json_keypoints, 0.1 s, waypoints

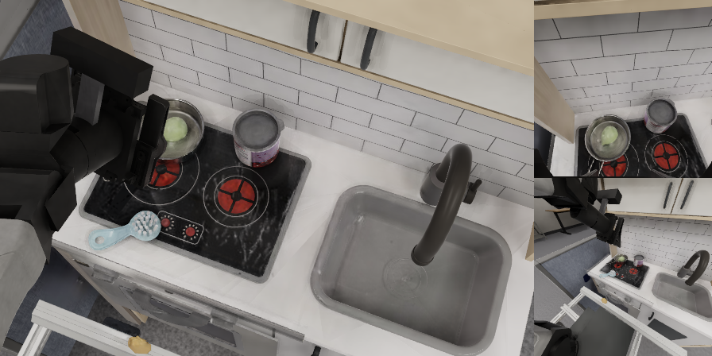R 371 65 176, 78 -11 -61, -14 -99 0, 54. Camera 109 -189 842, 37 14 -92, 35 -94 0
{"arm": {"points": [276.7, 78.3, 249.3, 376.0, 102.1, 176.1, 365.8, 28.8, 176.0]}}

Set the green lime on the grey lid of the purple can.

{"arm": {"points": [296.4, 119.0, 189.4, 399.1, 125.3, 117.4, 377.0, 54.3, 118.0]}}
